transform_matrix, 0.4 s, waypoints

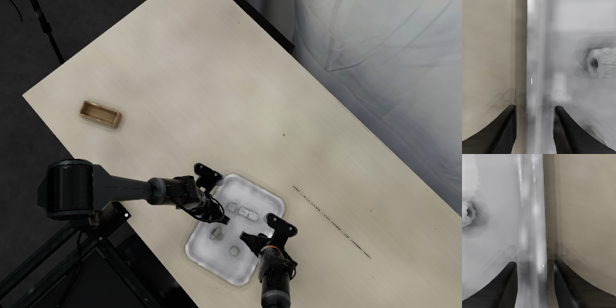R 275 -73 24, 14 19 -97, 29 -95 -14, 29. L 217 104 28, 6 -15 -99, 31 -94 16, 29. Camera 221 10 1023, 15 17 -97, 73 -68 0
right matrix: 0.948 0.289 0.136 0.275 0.261 -0.947 0.187 -0.073 0.183 -0.142 -0.973 0.024; gripper: 0.029
left matrix: 0.949 0.311 0.059 0.217 0.316 -0.938 -0.145 0.104 0.010 0.156 -0.988 0.028; gripper: 0.029

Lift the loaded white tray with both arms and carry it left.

right matrix: 0.947 0.295 0.125 0.271 0.272 -0.946 0.177 -0.077 0.170 -0.134 -0.976 0.021; gripper: 0.028
left matrix: 0.953 0.300 0.048 0.215 0.303 -0.943 -0.138 0.103 0.003 0.146 -0.989 0.024
